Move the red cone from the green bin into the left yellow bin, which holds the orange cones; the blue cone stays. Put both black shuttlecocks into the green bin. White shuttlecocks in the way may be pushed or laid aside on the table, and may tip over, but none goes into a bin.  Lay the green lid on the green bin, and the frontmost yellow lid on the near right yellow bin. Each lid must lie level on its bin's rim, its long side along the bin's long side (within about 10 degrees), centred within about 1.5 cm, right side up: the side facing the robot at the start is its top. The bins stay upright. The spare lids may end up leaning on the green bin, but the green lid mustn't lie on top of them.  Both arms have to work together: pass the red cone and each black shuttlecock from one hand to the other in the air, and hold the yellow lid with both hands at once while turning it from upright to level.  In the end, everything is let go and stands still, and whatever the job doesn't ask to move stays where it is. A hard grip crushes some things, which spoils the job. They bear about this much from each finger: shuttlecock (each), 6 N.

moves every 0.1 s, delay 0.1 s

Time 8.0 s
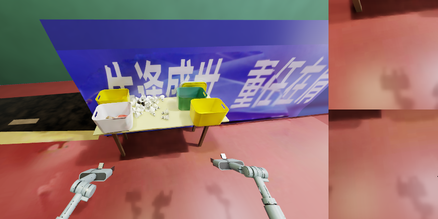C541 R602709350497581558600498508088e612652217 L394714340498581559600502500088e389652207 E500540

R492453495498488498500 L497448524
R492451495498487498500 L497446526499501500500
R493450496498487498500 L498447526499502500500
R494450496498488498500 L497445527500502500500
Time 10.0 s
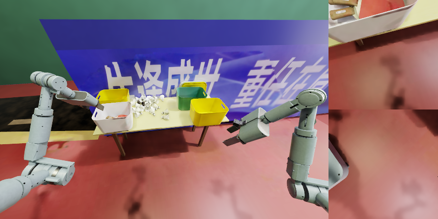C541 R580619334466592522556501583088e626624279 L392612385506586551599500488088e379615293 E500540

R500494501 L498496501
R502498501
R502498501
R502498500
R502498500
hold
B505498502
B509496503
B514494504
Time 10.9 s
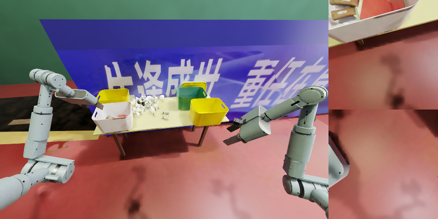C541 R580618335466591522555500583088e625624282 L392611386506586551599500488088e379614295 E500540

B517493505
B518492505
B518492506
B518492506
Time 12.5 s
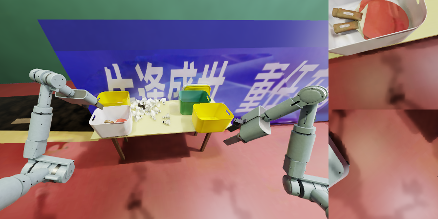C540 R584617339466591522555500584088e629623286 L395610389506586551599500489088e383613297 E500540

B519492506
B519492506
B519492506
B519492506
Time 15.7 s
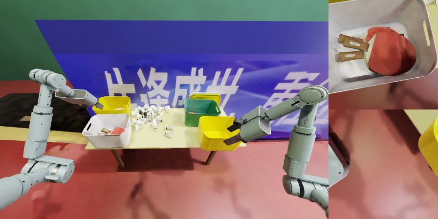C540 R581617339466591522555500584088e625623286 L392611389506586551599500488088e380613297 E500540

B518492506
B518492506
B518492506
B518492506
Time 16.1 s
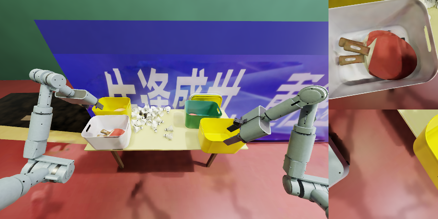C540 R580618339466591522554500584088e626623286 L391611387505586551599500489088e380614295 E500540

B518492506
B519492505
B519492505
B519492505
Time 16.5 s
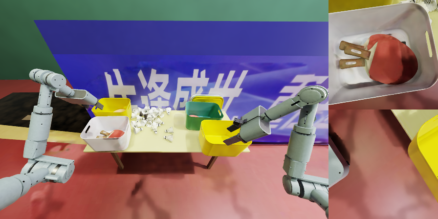C540 R582616334466591522555500584088e627621281 L393609384506586551599500489088e381611292 E500540

B518492506
B518492506
B518492506
B518492506
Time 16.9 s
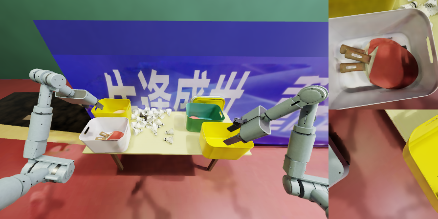C539 R583618335466591522554500584088e628623282 L394611385506586551599500489088e382613293 E500540

B518492505
B518492505
B518492505
B519492506
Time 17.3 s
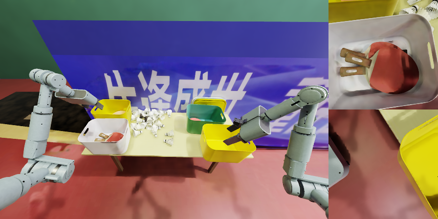C541 R583619337466591522555500584088e627625285 L394613387506586551599500489088e382615295 E500540

B519492506
B519492506
B518492506
B518492505
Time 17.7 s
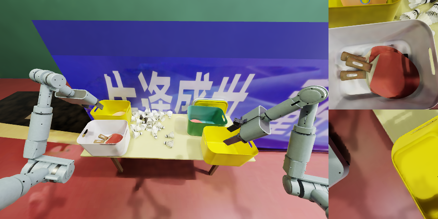C539 R580617336465591521553500585088e626623284 L390611382505586551600500491088e380613290 E500540

B518492505
B518492505
B518492506
B518492506
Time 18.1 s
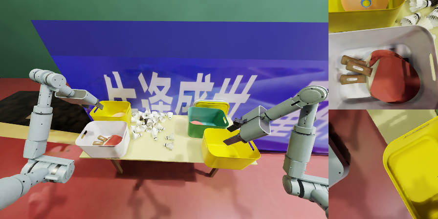C540 R582617339466591522555500584088e626622287 L393610389506586551599500489088e381613297 E500540

B518492506
B518492506
B518492506
B518492505
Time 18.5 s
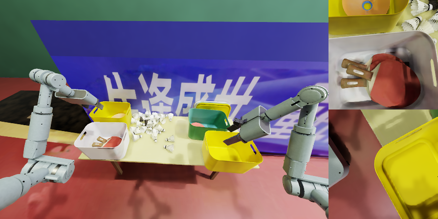C540 R582616338466591522554500584088e627621285 L393609387505586551599500489088e381611295 E500540

B518492505
B518492505
B518492506
B518492506
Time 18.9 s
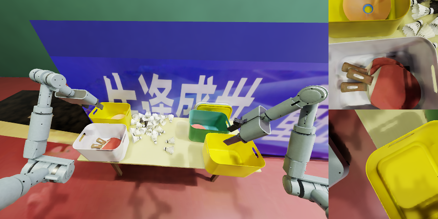C541 R582621338466591522555500584088e627627285 L393615388506586551599500489088e381617296 E500540

B519492506
B519492506
B519492505
B518492505
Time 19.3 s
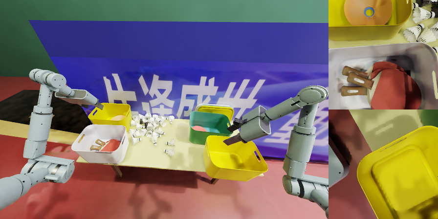C540 R586615343465591521553500585088e632621290 L397608390505586551600500490088e386611298 E500540

B518492506
B518492506
B518492506
B518492505
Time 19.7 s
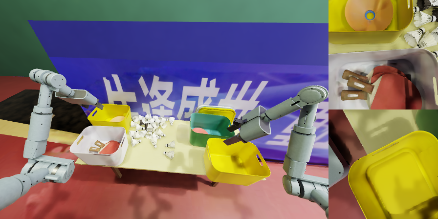C540 R581620335466591522554500584088e626626283 L391613384505586551599500489088e380616292 E500540

B518492505
B518492506
B518492506
B518492506
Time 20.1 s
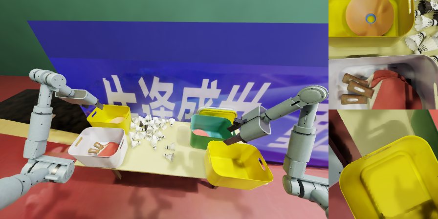C540 R581618337466591522554500584088e626623285 L392611386505586551599500489088e380613294 E500540

B518492506
B518492505
B518492505
B518492506
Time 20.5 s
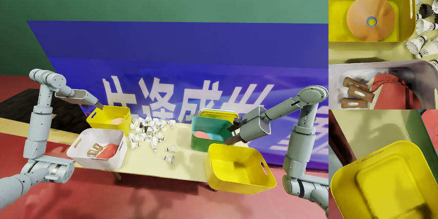C540 R579616337466591522556500583088e624621284 L391609390506586551599500487088e378611298 E500540

B518492506
B518492505
B518492506
B518492506
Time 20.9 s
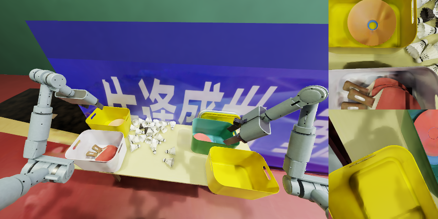C540 R581617341466591522555500584088e626623288 L392611390506586551599500489088e380613298 E500540

B518491506
B518491506
B518491505
B519492505
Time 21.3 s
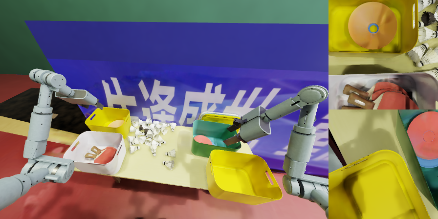C540 R578619338466591521554500584088e624625286 L389612386505586551599500490088e378615294 E500540

B519492505
B519492506
B518492506
B518492506
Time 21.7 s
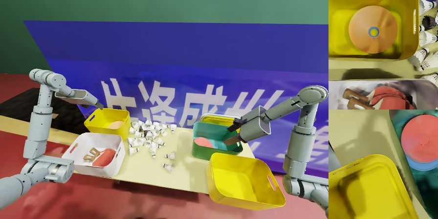C540 R580617338466591522554500584088e625622285 L391610387505586551599500489088e380612295 E500540

B518492506
B518492506
B518492505
B518492505
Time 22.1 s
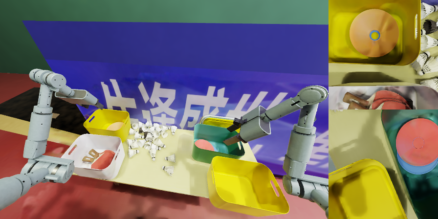C540 R583618340466591522555500584088e628623287 L394611389506586551599500489088e382613297 E500540

B518492505
B518492506
B518492506
B518492506
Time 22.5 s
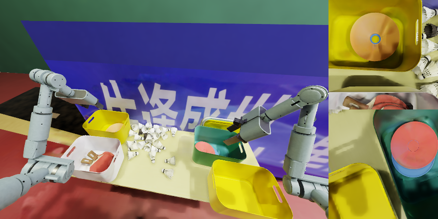C540 R581617340466591522554500584088e626623287 L392611388505586551599500489088e381613296 E500540

B518492506
B518492506
B518492505
B518492505
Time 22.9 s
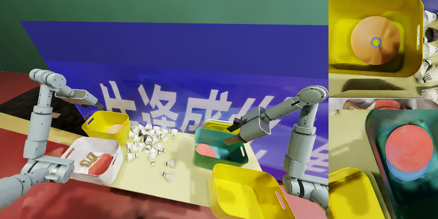C540 R582618340466591521554500584088e628624288 L393612388505586551599500490088e382614296 E500540

B518491505
B518491506
B518491506
B518492506
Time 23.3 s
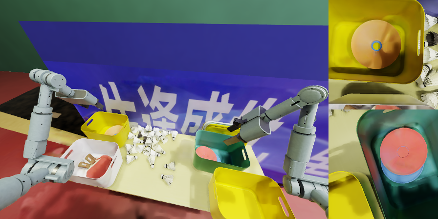C540 R581619338466591522555500584088e626624285 L393612388506586551599500489088e380614296 E500540

B518492506
B518492506
B518492505
B518492505
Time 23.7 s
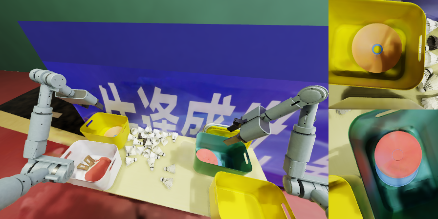C541 R582619338465591521553500585088e628625285 L392613384505586551600500491088e382615292 E500540

B518492505
B518492506
B518492506
B518492506
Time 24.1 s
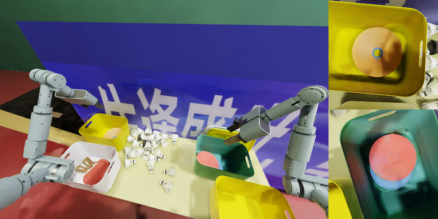C540 R581618339466591522554500584088e626623286 L392611388505586551599500489088e380614296 E500540

B518492506
B518492505
B518492505
B518492505
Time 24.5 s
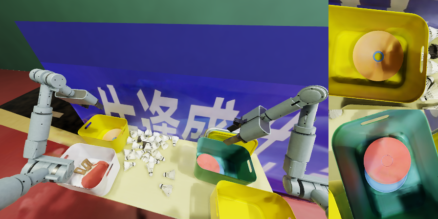C540 R580618338465591521553500585088e626623286 L390611384504586551600500491088e380614291 E500540

B518492506
B518492506
B518491506
B518491506
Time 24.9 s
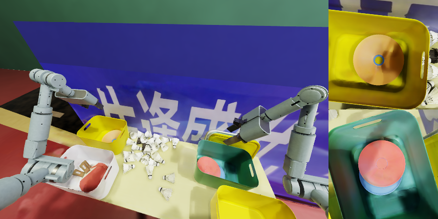C540 R581617337466591522555500584088e626623284 L392610388506586551599500488088e380613296 E500540

B514493504
B509495503
B505497502
hold
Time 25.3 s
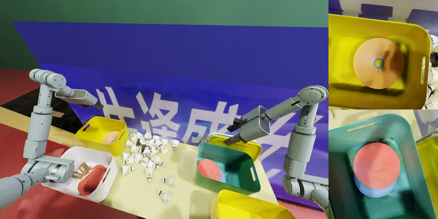C540 R580618336466591522554500584088e625623283 L391611385505586551599500489088e380613293 E498542

hold
E444591
E444591
E478548
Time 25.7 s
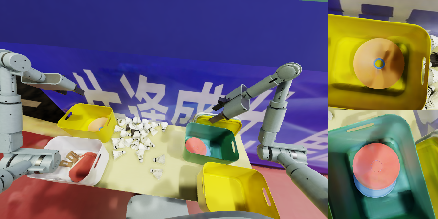C548 R569614344464591519546500589088e619620296 L376608376501586551600500498088e373610283 E492551

E499510
hold
hold
R499502501500499499500e500500500
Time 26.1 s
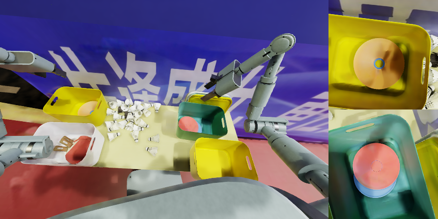C558 R561613346463591516540500592088e614618301 L367606364497586551600500505088e370608271 E489558

R496509503501495498500e502502498
R493519505503490496500e504505495
R492528506505487493500e506506492
R491537507505483491500e508507491
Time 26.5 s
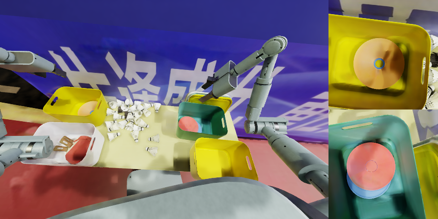C559 R559619348466593516527493596088e616620299 L367606364497586551600500505088e370608271 E489558

R491544506505480490500e509508490
R492551505505478489500e510509488
R494555503505476488500e511509487
R497558500504476488500e512508487
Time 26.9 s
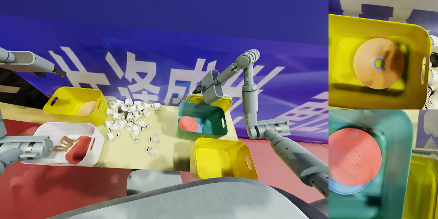C559 R555640350476596514492483598088e620623294 L367606364497586551600500505088e370608271 E489558

R499557498504476489500e512507487
R502555496503477489500e511507488
R504550494502480490500e510505489
R504542494502483492500e509504491
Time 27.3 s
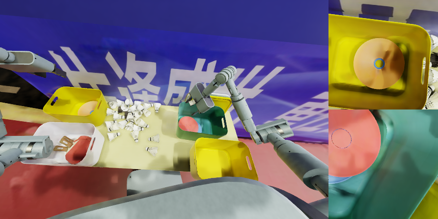C558 R552668353486598513455482588088e622631295 L364612365496586551600500507088e369614272 E489558

R505532495501487494500e507503493
R503519496500492496500e503502496
R501507498500497498500e501501499
hold
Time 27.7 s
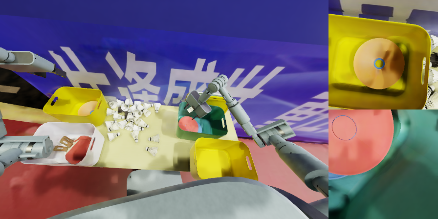C558 R553677352491599512443485581088e624632292 L364612365496586551600500507088e369614272 E489558

hold
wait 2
R498518502e500504494
R497558504500501501500e500513481
R499589498e499519471
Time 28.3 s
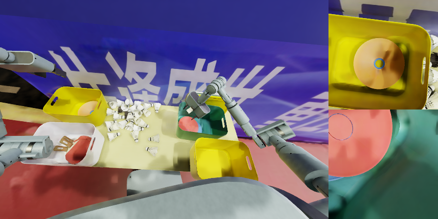C558 R553688354490598514444482581088e625634290 L364612364496586551600500507088e369614272 E489558

R504577492498500499500e499516475
R503536493e499507489
R500507498
hold
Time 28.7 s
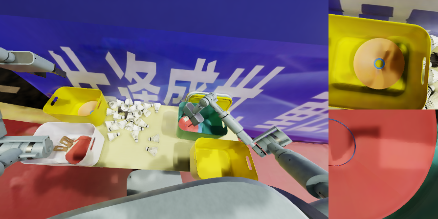C559 R557702348492599512445485582088e625633278 L367606364497586551600500505088e370608271 E489558

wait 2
R497508501499500499500e494501503
R493523502496500497500e481501509
R492525502494499496500e477501511
R495512501497499498500e486500507
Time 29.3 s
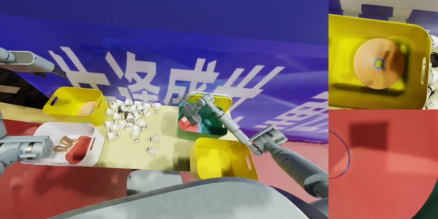C559 R555709348494600507444491583088e622633280 L367606363497586551600500505088e370608271 E489558

R498502501
hold
hold
hold
R500500500500500500460
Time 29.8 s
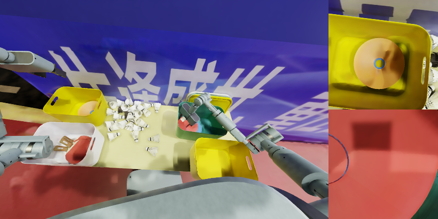C558 R551714353494600507443491581088e618639286 L364612364496586551600500507088e369614272 E489558

R500500499500500500460
R500500499500500500460
R500500500500500500460
R500500500500500500460
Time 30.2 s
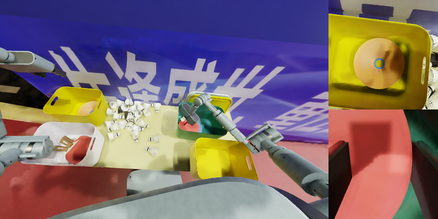C558 R550714353494600508443490581035e617639286 L364612364496586551600500507088e369614272 E489558

R500500500500500500467e494504496
R500499500500500500470e493504495
R500499499500501500473
R500496499500501500475
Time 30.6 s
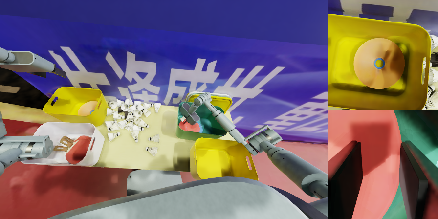C558 R551714353494600508443490581025e616640285 L364612364496586551600500507088e369614272 E489558

R500494499500500500477
R500492500500500500479
R501491500499500499486
R500487501
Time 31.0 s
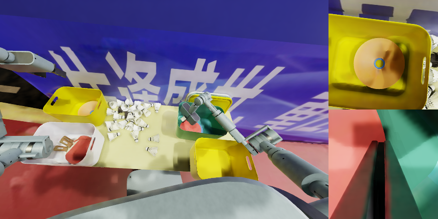C558 R551712352495600506443492581000e616640285 L364612364496586551600500507088e369614272 E489558

R499484501e496502498
R500482500e497502497
R500480498
R503476495
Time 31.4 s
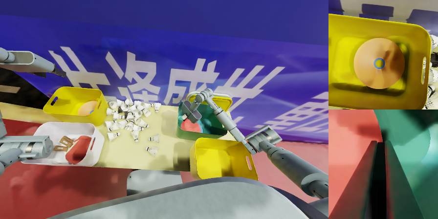C558 R551704352496600506442492581000e616639286 L364612364496586551600500507088e369614272 E489558

R506474492
R510472487
R513472483
R515474480e514502488
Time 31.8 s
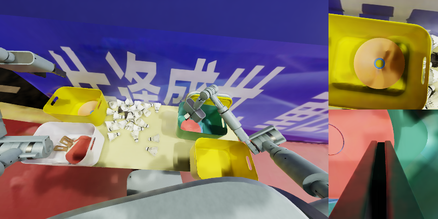C558 R555692347495600506442492581000e620639285 L364612364496586551600500507088e369614272 E489558

R517476478e515502486
R517477478
R517477480
R509470489
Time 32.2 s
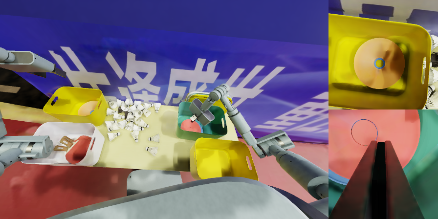C558 R562682338495600506442492581000e625638283 L364612364496586551600500507088e369614272 E489558

R502463498
R497459503502503505500
R495458504502507509500
R496459504502508510500
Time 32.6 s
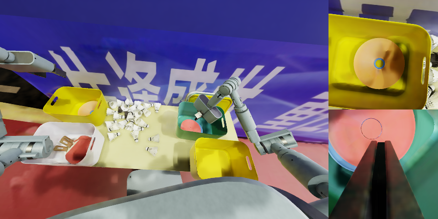C559 R564660333490599508449488585000e627631280 L367606364497586551600500505088e370608271 E489558

R495459504502508511500
R495460503502508512500
R495459504503509512500
R496459504502509512500
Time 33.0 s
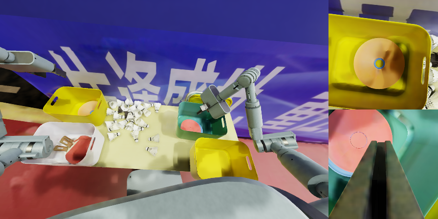C559 R562643335474596513463478590000e625630282 L367606364497586551600500505088e370608271 E489558

R495459503502509512500e486500506
R495459503502509512500e485500506
R494459504503509513500
R497476503502505508500
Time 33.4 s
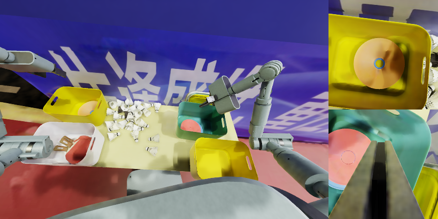C559 R560625336460589521481470593000e621629284 L367606364497586551600500505088e370608271 E489558

R499494501
R500499500
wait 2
R500500500500501500540
R500500500500500500540
